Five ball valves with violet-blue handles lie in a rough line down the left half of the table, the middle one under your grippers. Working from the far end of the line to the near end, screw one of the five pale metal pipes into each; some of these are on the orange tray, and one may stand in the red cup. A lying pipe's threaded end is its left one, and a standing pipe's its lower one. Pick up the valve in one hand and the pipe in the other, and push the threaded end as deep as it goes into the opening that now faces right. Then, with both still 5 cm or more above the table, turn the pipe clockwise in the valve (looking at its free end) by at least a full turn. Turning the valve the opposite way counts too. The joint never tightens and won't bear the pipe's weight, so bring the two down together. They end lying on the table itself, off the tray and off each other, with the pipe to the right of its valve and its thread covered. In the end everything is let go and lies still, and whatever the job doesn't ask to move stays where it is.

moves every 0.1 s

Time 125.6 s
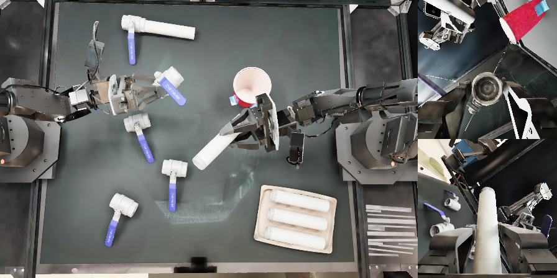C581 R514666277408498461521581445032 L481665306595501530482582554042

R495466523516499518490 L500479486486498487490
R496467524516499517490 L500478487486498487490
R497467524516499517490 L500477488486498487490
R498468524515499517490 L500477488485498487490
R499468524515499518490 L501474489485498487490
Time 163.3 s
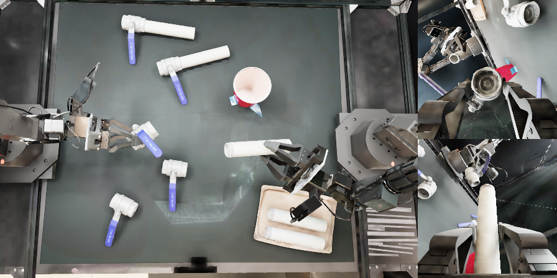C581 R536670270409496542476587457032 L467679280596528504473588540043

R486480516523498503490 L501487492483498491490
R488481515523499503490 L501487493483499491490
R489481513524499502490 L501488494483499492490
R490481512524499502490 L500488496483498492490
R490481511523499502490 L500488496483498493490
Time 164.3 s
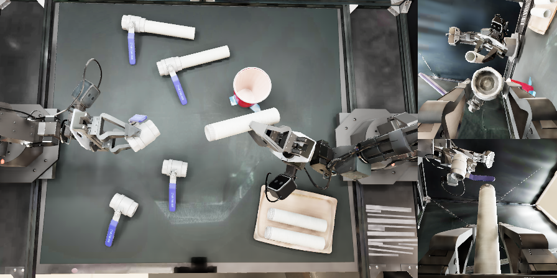C581 R526653278410463524469592524032 L470665277600499502502598481043

R494484506522500503490 L501487501482499492490
R494483505522500503490 L501485502482499492490
R494483504522500504490 L502484503482499491490
R494483504522500504490 L502484504482499491490
R494482504521500504490 L503483504482499491490
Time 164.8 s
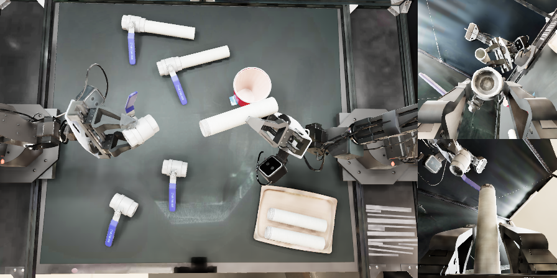C581 R523647279412454509465576555032 L470659278599486506515587453043

R495484504521499504490 L503483504482500491490
R496483504521499505490 L503483505482500490490
R497482504521499506490 L503484505482500490490
R497482504522500506490 L503484506483500490490
R498483503522499506490 L504485506483500490490
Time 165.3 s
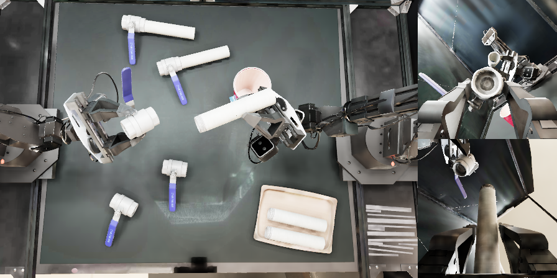C581 R521643281415449490461551577032 L472652280596474513527566430043

R498483505522500506490 L504484507483500490490
R499483505522500507490 L505484507483500490490
R499483506522500507490 L505485507483500491490
R499483508522500507490 L506486507483500491490
R499483509522500506490 L507486507482500491490
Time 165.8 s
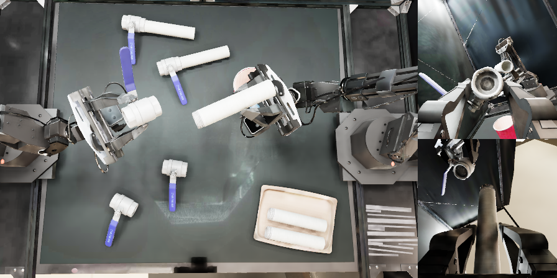C581 R520640284419449470456519588032 L474644282591464522536539415043

R500483510522501507490 L508486506482501491490
R501483511522501507490 L508487506483501491490
R501484512522501507490 L509487507483501490490
R501485514523502507490 L510488507483501490490
R502485516523502507490 L510487506483501490490
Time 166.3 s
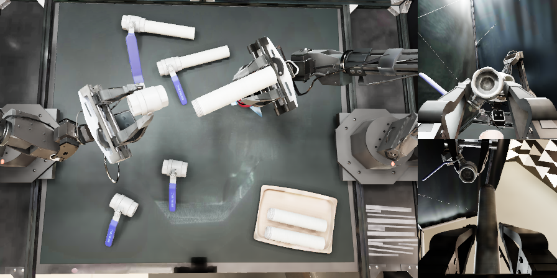C581 R520638289423455455455488588032 L478639285586459531538511408043

R502486517523502506490 L510489505483501491490
R503487519522503505490 L510489504484501491490
R503488517519503505490 L509491503486502492490
R503488514516503505490 L507493502488502493490
R498488508510502504490 L506495501493501496490
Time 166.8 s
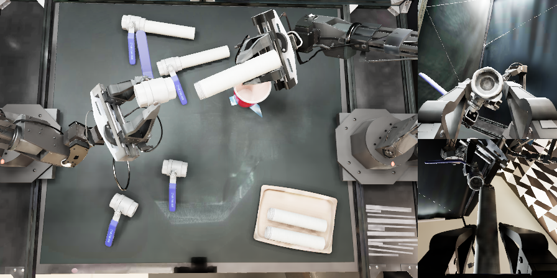C581 R521637297425468442456459580032 L482633287580457541537483409043

R494489504504502503490 L506498500498500498490
R491489502501502503490 L505498500
R491490501500502503490 L504499500
R490491500499502503490 L504499500501500499490
R490492500499502503490 L504499501
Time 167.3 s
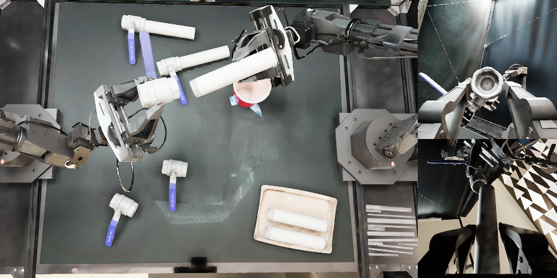C581 R519636297425470442457456579032 L483633286580456541537483409043

R492492501499502503490 L503499501
R494493502499502503490 L502498501
R496493502499502503490 L501499501
R496493502499502503490
R496493502499502503490
R496493502498501502490
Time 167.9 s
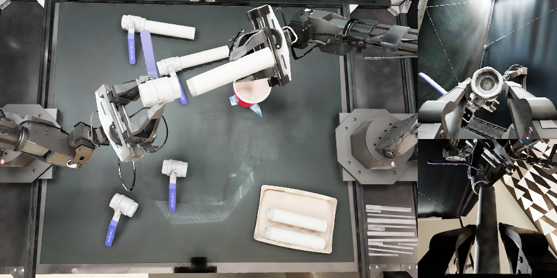C581 R517635298425469442458455579032 L484633287580455541537483409043

R497494501
R498497500
hold
hold
hold
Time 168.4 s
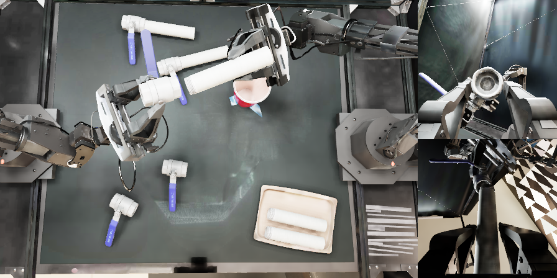C581 R517634298425467443459455580032 L484632287579455541537483409043

hold
R498499499
R495497497500501501490
R492498497
R491498496
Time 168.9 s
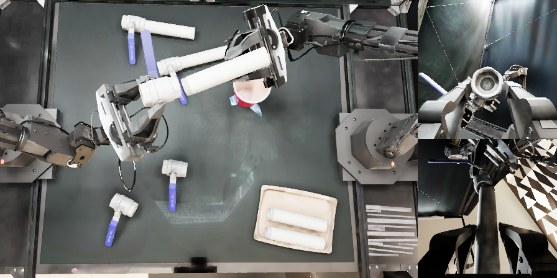C581 R515633297424467443459456580032 L484632287579455541537483409043

R493498497
R494499498
R497496499
R499492498502500501490
R500491497
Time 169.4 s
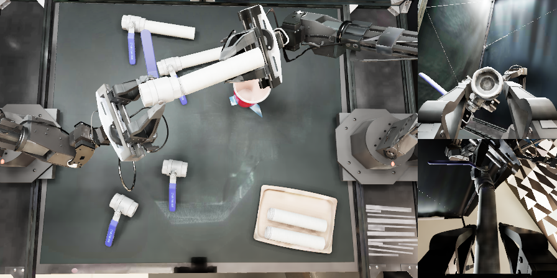C581 R512633296424467444460456580032 L484632287579455541537483409043

R501490497
R502490497
R503489497
R501493496501499503490 L500500500500500498490
R500496496500499504490 L500500500500500496490
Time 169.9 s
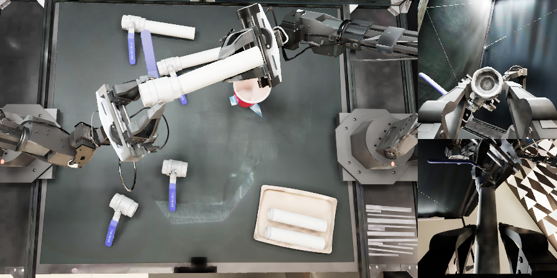C581 R512632296424467444459456580032 L484632287579454541537482409043

R499499497499499506490 L500500500501500495490
R498502497498500508490 L499502501502499494490
R498502498498500508490 L499502501502499493490
R498503498498500508490 L500503501502499493490
R499504499499499507490 L500503501502499494490
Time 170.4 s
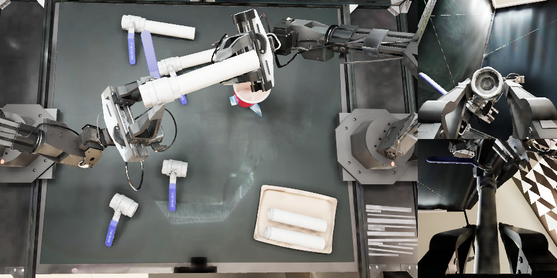C581 R510633296428458445463455582032 L484633287573445540536481409043

R498504501499500507490 L500503500501500495490
R499503500499500505490 L500502500501500497490
R499502499500500504490
R499503499 L500501500500500498490
hold
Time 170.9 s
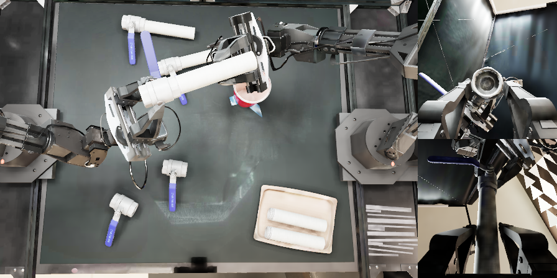C581 R510635296430454445465455582032 L484633287571442540535480409043

hold
hold
hold
R501499498496501499490 L499499499504501502490
R503498497492501497490 L498498500507501503490
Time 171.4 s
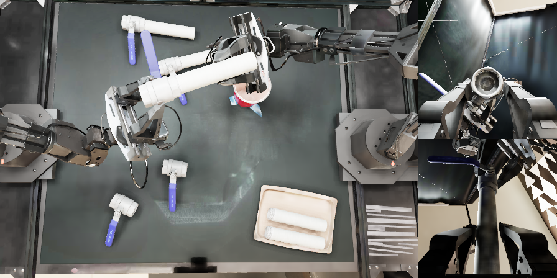C581 R510635296431453446466455582032 L484633287570441539535480408043

R502496497485501493490 L497496499513501505490
R502495496481500491490 L497496498518502507490
R502494496479500491490 L497495498519502507490
R503494496480501492490 L497495498519501506490
R503495496480500492490 L498497498518501506490
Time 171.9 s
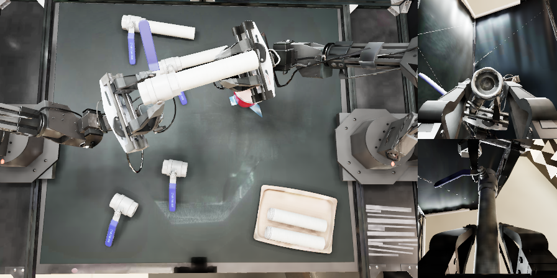C581 R510632295424447462465483592032 L484631288576439522533507406043

R503497496480500492490 L498497498518501505490
R503498497480500492490 L498499498518501506490
R502499497480500492490 L498501498518500506490
R502499498480500493490 L498502499518500506490
R502501498480499493490 L498504498518500507490
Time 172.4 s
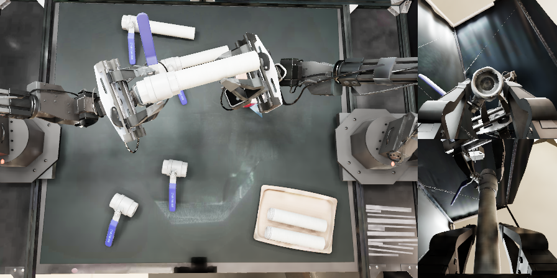C581 R510630294419446479466514593032 L484629288580440504530533411043

R502503499480499492490 L498503499519499506490
R502504499479499492490 L499503499519499506490
R502506499479499492490 L499504499519499506490
R502507500478499493490 L499504499520499505490
R502508500478499493490 L499507499521499506490
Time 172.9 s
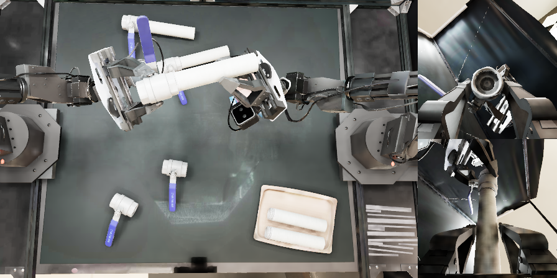C581 R510630293413451495470545584032 L483632289585449488525559423042

R502510501477500492490 L499506500521499505490
R501512501477500492490 L498508500521498505490
R501514501477499493490 L498508500522499505490
R501516501476499493490 L498510501522499505490
R501516502476500493490 L498511502522499504490
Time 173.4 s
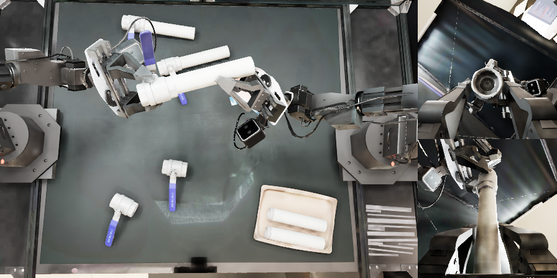C581 R509633294408462511478573565032 L482637291589464473517582445043

R501518501476500493490 L498512502521499504490
R501518500476500494490 L498512503522499503490
R500517501477500495490 L497512503522500503490
R499514501476500496490 L497512503522500503490
R499515501476501496490 L498513505522501503490
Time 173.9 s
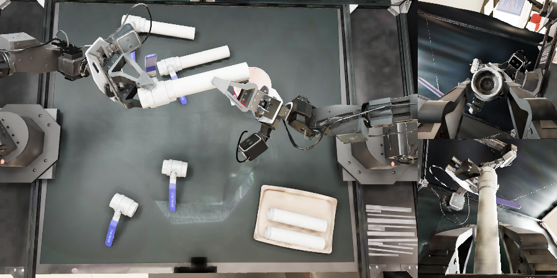C581 R508639295406476524487591539032 L481644292591480463508595469042

R499514500477501497490 L498514505521501503490
R499513501477502497490 L498514506521502502490
R498512501477502497490 L498515507521502502490
R498512500476503498490 L499514507521503501490
R498511501476504498490 L499514508520503502490
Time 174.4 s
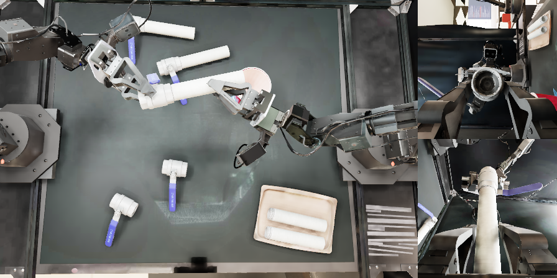C581 R507648296407496535497600502032 L479653294588502454499600503042

R498509500477504499490 L499513509520503501490
R498509501477504499490 L499512510520504501490
R497508501477505499490 L500511510520504500490
R497506500477505500490 L500510511520505500490
R497504500477506501490 L501508511520505499490
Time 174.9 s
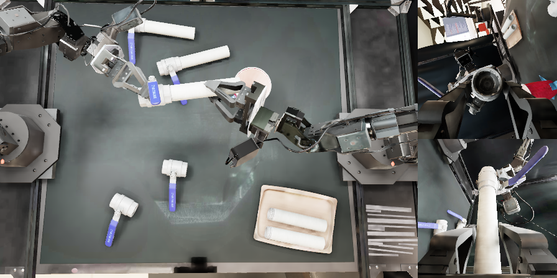C581 R505654297410515542500595468032 L478658297583522449496594533042

R498503502478506501490 L501508512520505499490
R498502504478507501490 L501507512520506498490
R498500506478508501490 L501505513520506498490
R498498507478508502490 L502502513520506497490
R498496507479508503490 L502501512519507497490
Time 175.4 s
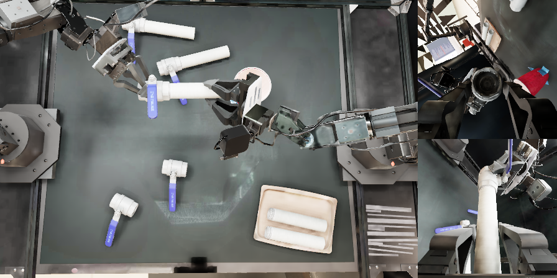C581 R505658299416532545497578438032 L477662301577538448501580560042

R498495508479508504490 L503500512519508497490
R498493508479508504490 L504498511519508496490
R498491509479508505490 L504496511519508495490
R498490509478509505490 L504494511519508494490
R498488510479509506490 L505491512519508494490
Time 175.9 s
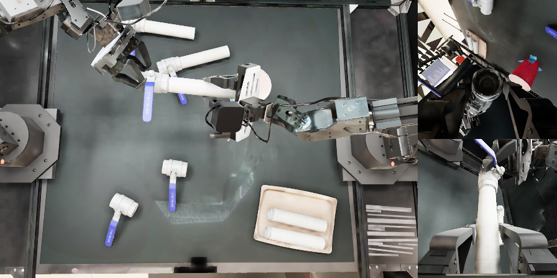C581 R504659301422545543486554417032 L477662307571552452511559580042

R498486510479509506490 L505488512520508493490
R498485511479509507490 L506487511520509492490
R499484511479509508490 L506486511519508492490
R498483512480509509490 L506484511519508491490
R498482513480509509490 L506483512519508491490
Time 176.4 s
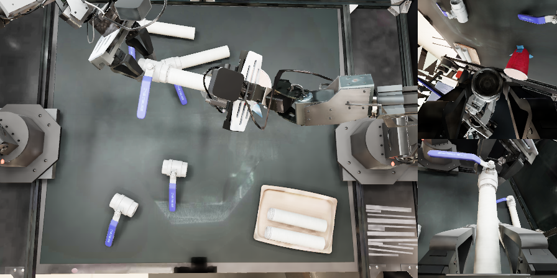C581 R504658304425554537471523407032 L477660312568561459525534591042

R498481513482508509490 L505482512518507491490
R499482512485507509490 L505482511515506491490
R499482512488506508490 L505483509512505492490
R499484511493504507490 L505484506508503493490
R499485510494504507490 L505484506508502492490
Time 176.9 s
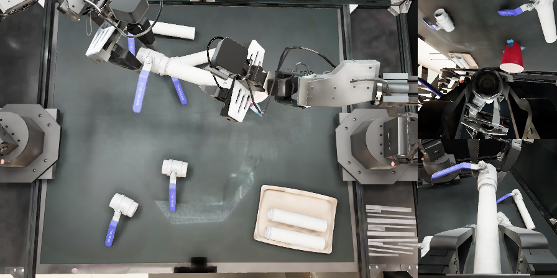C581 R504657306424557532462501407032 L477658315567565464535515592042

R499484510493504507490 L505484506509503492490
R499484511493504507490 L505484506509503492490
R498486510494504506490 L505486506507502493490
R497490507495503505490 L505488506506502493490
R497490506497502505490 L506488503504501494490
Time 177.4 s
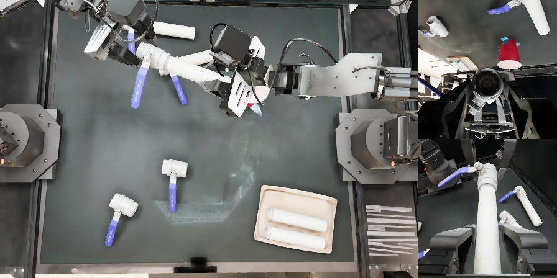C581 R504657307423558528458489410032 L477657317568565466540505591042

R498490507500501504490 L505489502502500495490
R498490507501501503490 L505489501501499495490
R498491507502501503490 L505489501501499495490
R498491506502501503490 L505489501501499495490
R498491506502501503490 L505489501501499495490
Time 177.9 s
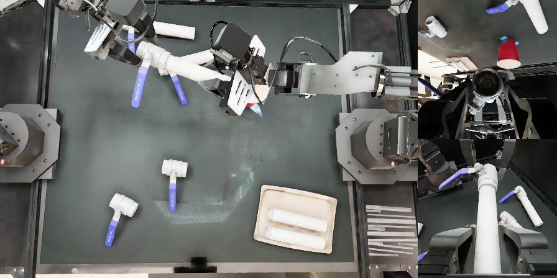C581 R504656308423557528458488410032 L478656318569565467541503591042

R499492505501501503490 L504491500500499496490
R499493504 L503493499
R500497503 L502495499
R501498501 L501496499
L501497499
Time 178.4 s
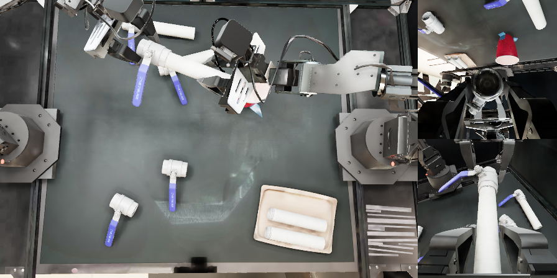C581 R504654308422555529458488410032 L478654318571563468540502592042

L501498499
hold
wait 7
R497504497 L497504495
R494508495501501499490 L494508492499502500490
R489514490501502498490 L489515489499503500490
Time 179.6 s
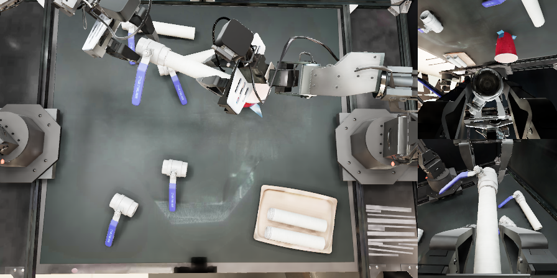C581 R503654308422554531456487411032 L477654318572562468540500592042

R485521489501503497490 L485522485498504501490
R482527487501504497490 L482528484499504501490
R480531485502505498490 L480531484500504501490
R479535485503504498490 L479536483500505501490
R480538486503504498490 L479539482500504501490
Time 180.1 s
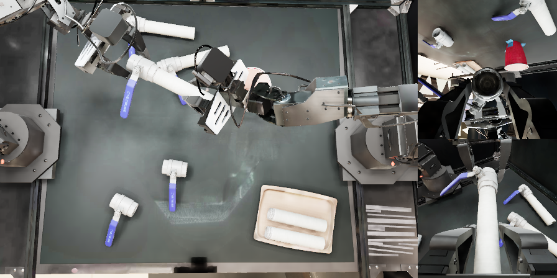C581 R495665300424554536450486415032 L471664313570562465547498588042

R485531489503502498490 L483533486499503501490
R487532490504502498490 L484535486499502502490
R487536489504502498490 L484539486499502503490
R487533490503502499490 L484539485498502503490
R487535490503501499490 L483540484498502503490
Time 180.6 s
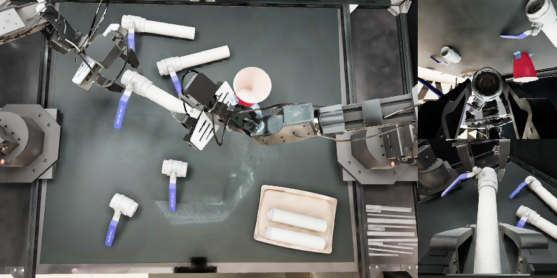C581 R490676296425553539446486417032 L466675309569563464550494587042

R486538490504500499490 L482544483497501503490
R488535491504500498490 L484540484496500504490
R488535491504498499490 L482540483496499504490
R486536490503498499490 L481542481496498503490
R487532492503497499490 L481538482496498503490
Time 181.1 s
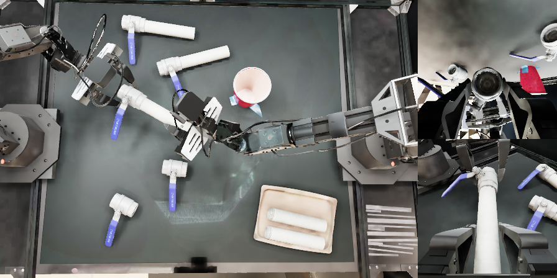C581 R484692292424552539447486417032 L460691304569564466550492586042

R487533494503496500490 L480537480495496503490
R486532495504495500490 L479536481495495503490
R487531497504495499490 L480534481495494503490
R491519499504497499490 L485524484495496503490
R493516498503497500490 L488519487495496503490
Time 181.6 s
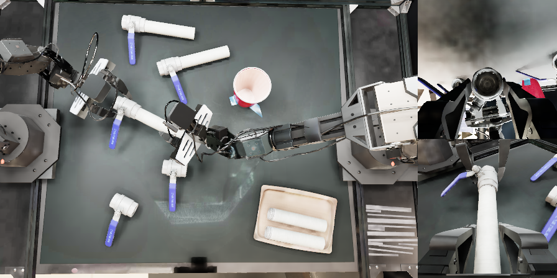C581 R480703290422552536451487414032 L455701301571564471544492589042

R492514497502496501490 L488518487496497502490
R492514497503496500490 L489517488496497501490
R494511498503497501490 L492516490496498501490
R495510496503498501490 L494516491496499502490
R496509496503499501490 L495515492496500502490
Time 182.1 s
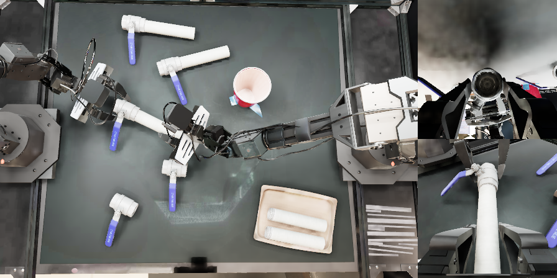C581 R478709290422552534453487413032 L453706301572564474541490590042

R496505495503499501490 L495512491495500502490
R496504494502499501490 L495511490495500502490
R496504495502499502490 L494512490495500502490
R496503494503498502490 L495510490495500501490
R496503494503498501490 L495509489495500501490
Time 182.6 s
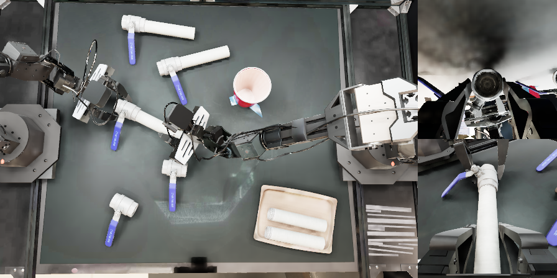C581 R478711290422552534452485413032 L453708301572564474541490591042

R497504494504497500490 L495508489495500502490
R497503494504497500490 L495507489495501502490
R497503494504497500490 L495507489495501502490
R497503494504498500490 L495506489495501501490
R497502493504498500490 L495505489496501501490
